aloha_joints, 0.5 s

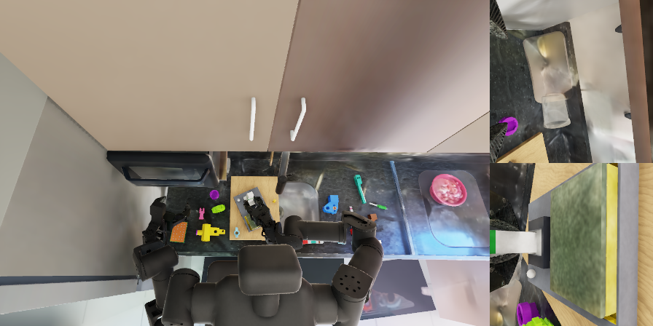R joints -52 -38 97 -116 101 -8 59, 409 19 82, 69 33 -65, -43 91 0, 28. L joints 21 11 30 -155 -6 72 -48, 380 338 226, 80 -19 -56, -25 -97 -2, 95. Camera 77 58 1347, 39 -1 -92, 0 -100 1
[0.365, 0.195, 0.530, -2.703, -0.110, 1.263, -0.846, 1.00, -0.915, -0.666, 1.685, -2.033, 1.765, -0.137, 1.023, 0.30]

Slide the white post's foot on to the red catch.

[0.365, 0.195, 0.530, -2.703, -0.110, 1.263, -0.846, 1.00, -0.904, -0.684, 1.695, -2.059, 1.777, -0.130, 1.034, 0.00]
